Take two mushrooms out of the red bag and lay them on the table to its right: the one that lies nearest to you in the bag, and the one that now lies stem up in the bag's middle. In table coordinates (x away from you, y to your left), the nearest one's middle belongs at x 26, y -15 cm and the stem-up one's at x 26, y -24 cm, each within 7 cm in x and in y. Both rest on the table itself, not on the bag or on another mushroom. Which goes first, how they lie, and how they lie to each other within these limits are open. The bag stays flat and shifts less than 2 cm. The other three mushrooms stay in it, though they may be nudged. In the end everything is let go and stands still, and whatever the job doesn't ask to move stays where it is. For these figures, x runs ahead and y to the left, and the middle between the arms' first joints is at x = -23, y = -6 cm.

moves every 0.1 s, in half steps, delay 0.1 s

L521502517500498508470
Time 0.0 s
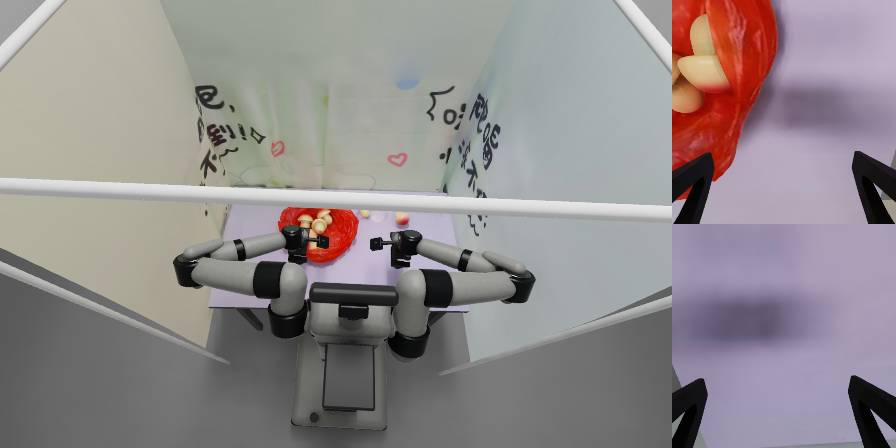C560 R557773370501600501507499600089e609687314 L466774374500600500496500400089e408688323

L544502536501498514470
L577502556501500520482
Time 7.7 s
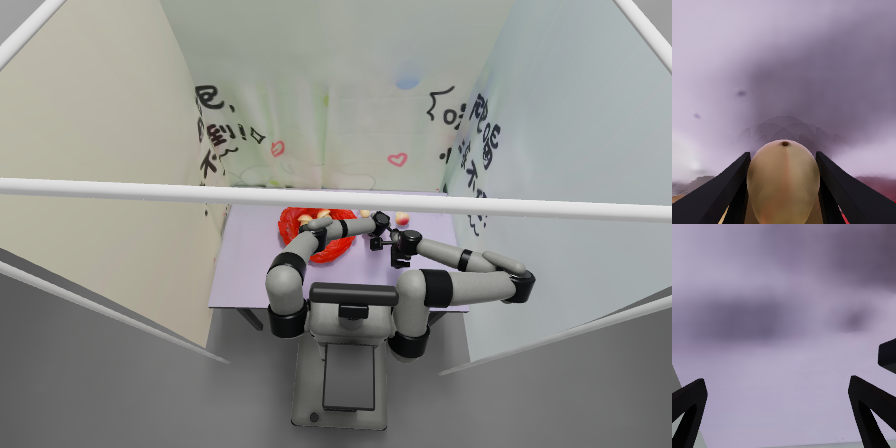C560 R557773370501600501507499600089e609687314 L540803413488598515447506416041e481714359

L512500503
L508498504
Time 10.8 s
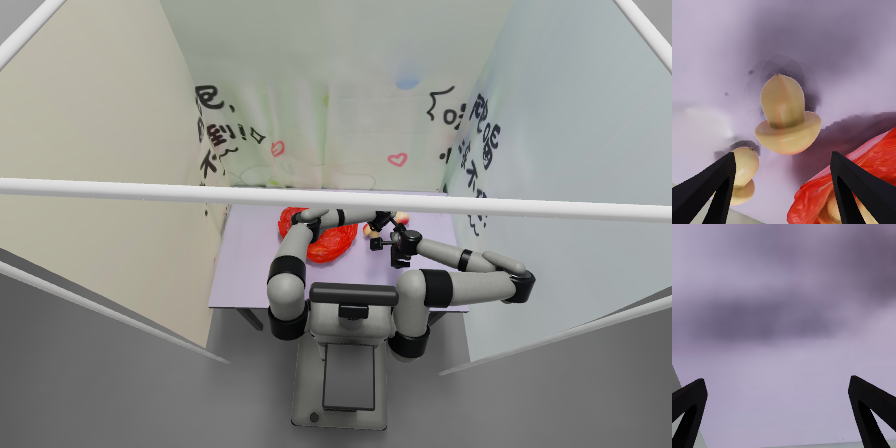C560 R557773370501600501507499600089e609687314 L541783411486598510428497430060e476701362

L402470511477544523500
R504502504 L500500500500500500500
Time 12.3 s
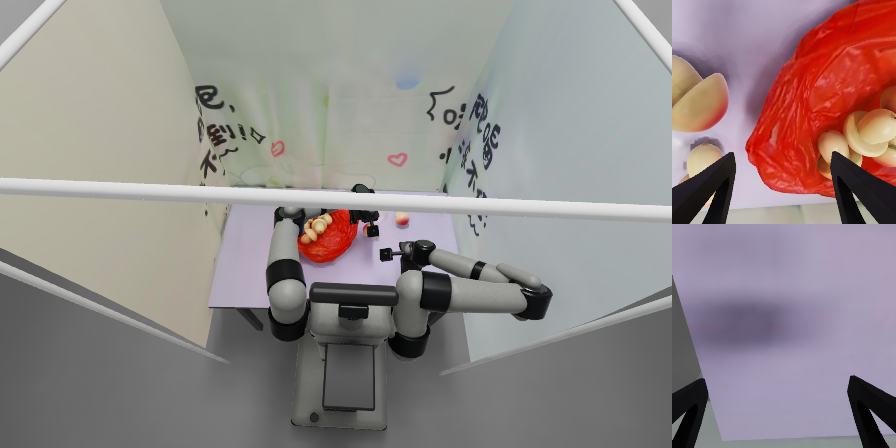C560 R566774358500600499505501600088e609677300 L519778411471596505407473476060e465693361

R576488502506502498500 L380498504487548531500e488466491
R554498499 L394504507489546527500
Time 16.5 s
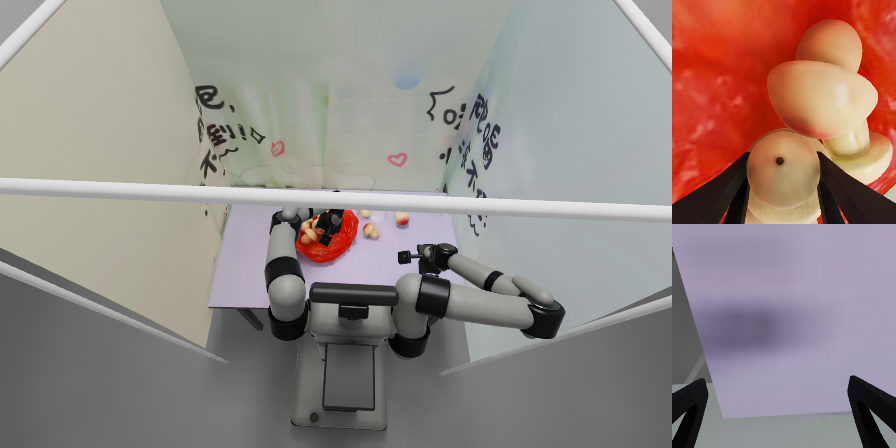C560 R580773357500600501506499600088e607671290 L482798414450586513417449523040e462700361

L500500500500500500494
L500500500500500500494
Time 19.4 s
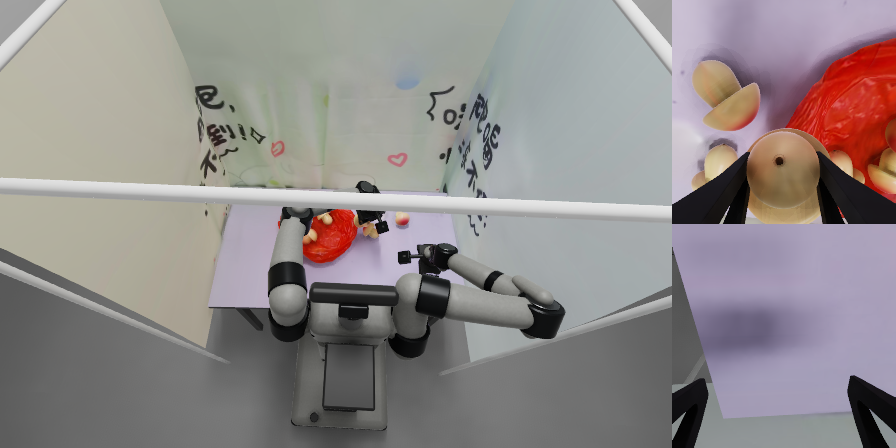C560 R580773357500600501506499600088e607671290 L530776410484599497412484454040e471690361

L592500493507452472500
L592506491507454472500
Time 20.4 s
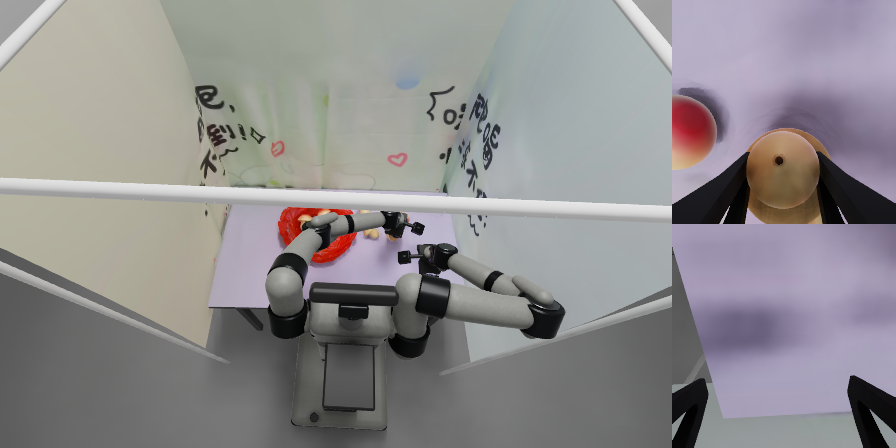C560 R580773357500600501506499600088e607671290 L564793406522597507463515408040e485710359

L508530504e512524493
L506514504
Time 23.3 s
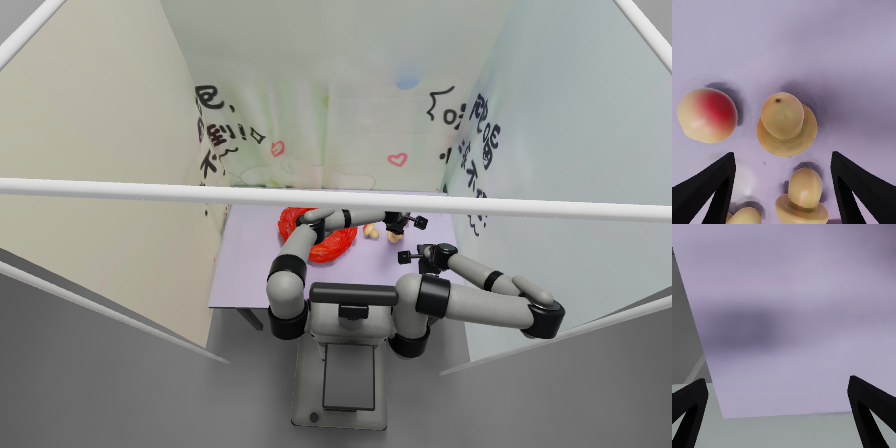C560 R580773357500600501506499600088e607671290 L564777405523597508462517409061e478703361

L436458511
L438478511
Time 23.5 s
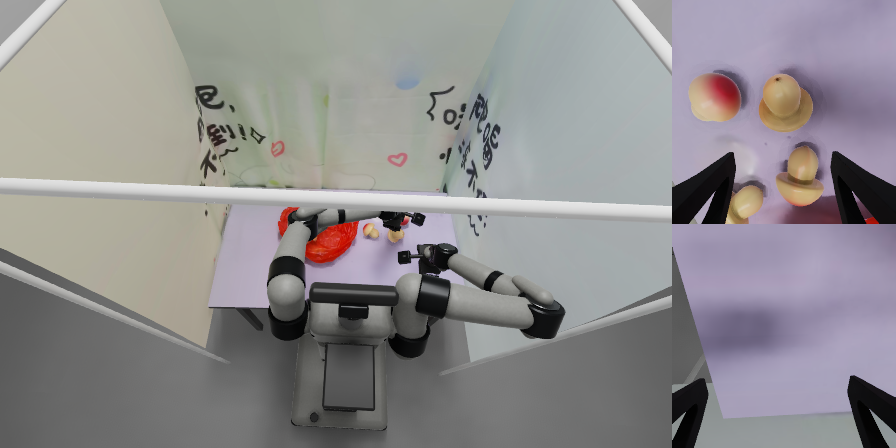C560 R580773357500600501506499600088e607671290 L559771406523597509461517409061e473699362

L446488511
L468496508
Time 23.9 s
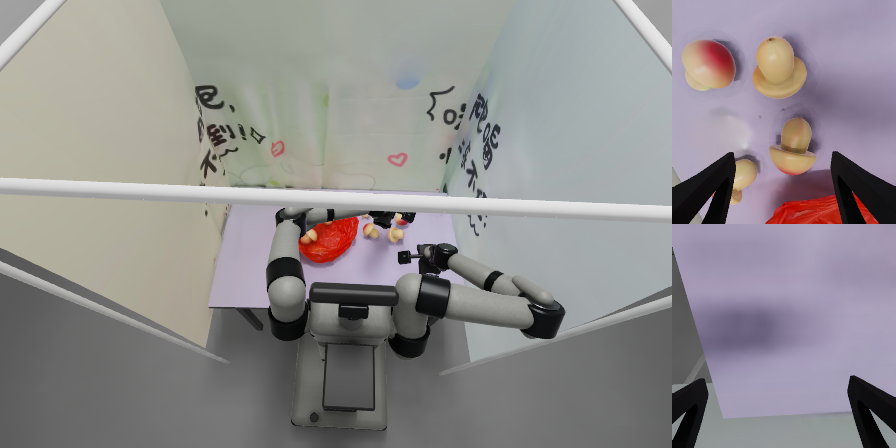C560 R580773357500600501506499600088e607671290 L551769407522597509463517409061e466697362

hold
hold
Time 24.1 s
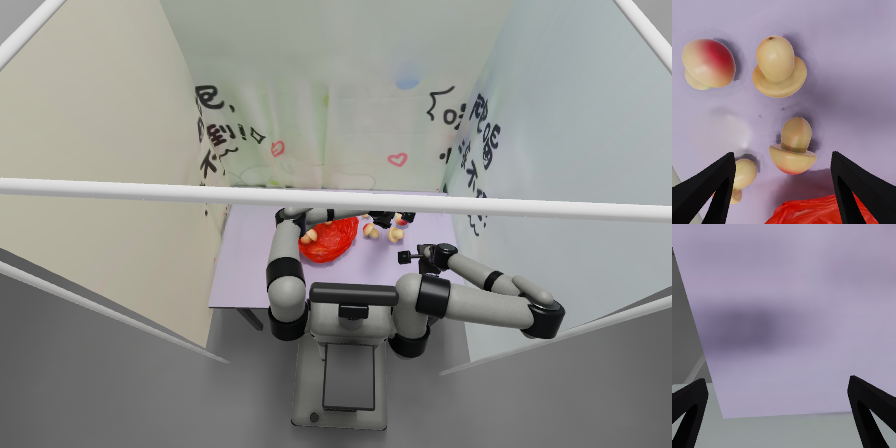C560 R580773357500600501506499600088e607671290 L551769407522597509463517409061e466697362

hold
hold
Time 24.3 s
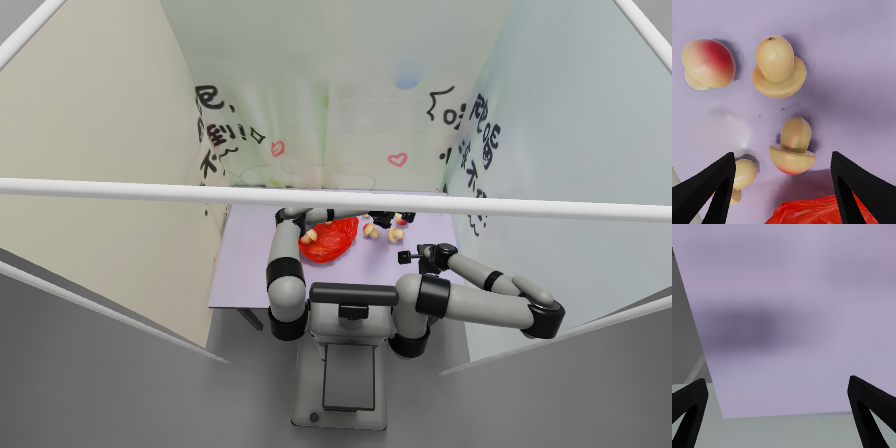C560 R580773357500600501506499600088e607671290 L551769407522597509463517409061e466697362

hold
hold
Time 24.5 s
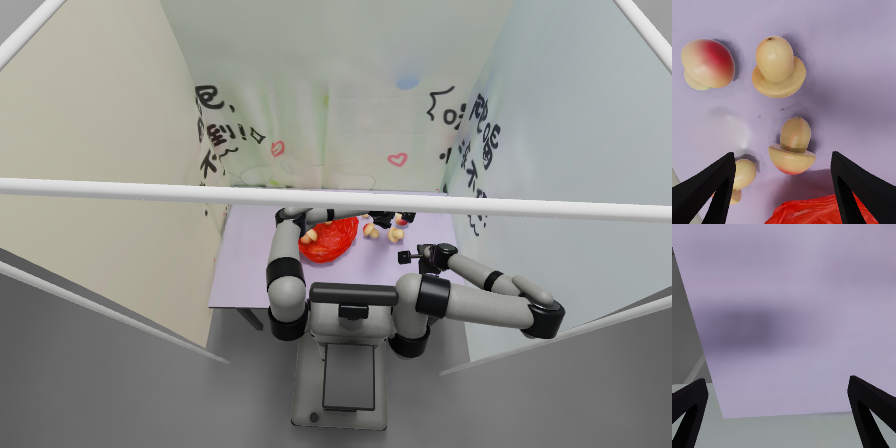C560 R580773357500600501506499600088e607671290 L551769407522597508463516409061e466697362

hold
hold
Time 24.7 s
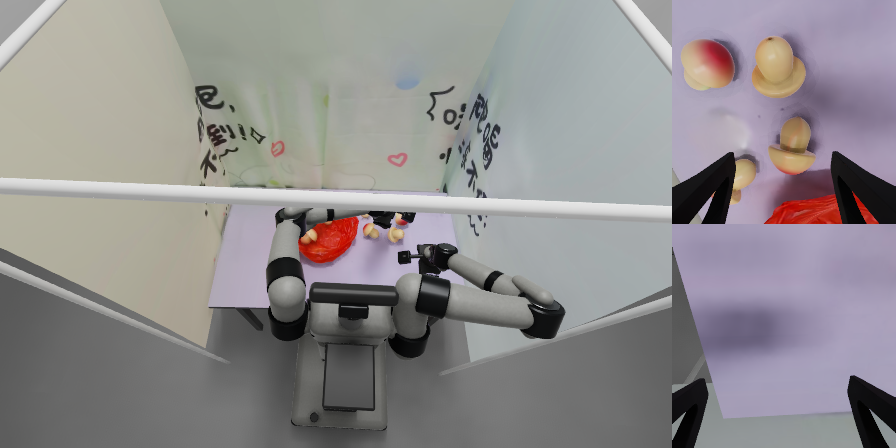C560 R580773357500600501506499600088e607671290 L551769407522597508463516409061e466697362

hold
hold
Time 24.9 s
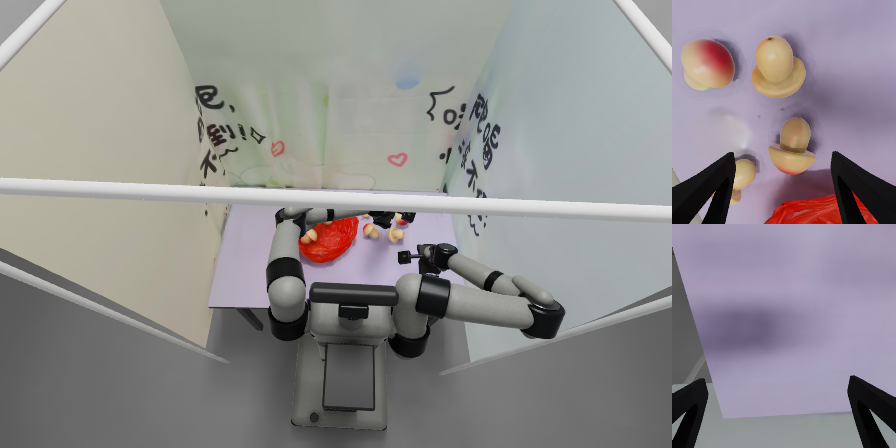C560 R580773357500600501506499600088e607671290 L551769407522597508463516409061e466697362

hold
hold
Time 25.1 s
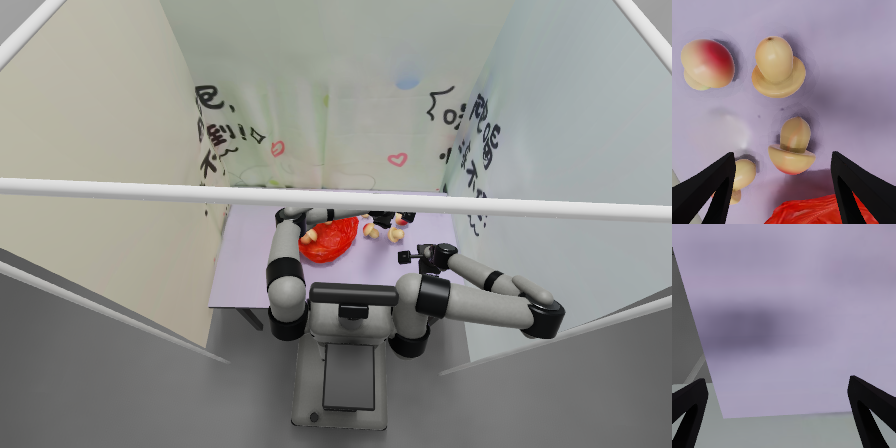C560 R580773357500600501506499600088e607671290 L551769407522597508463516409061e466697362

done
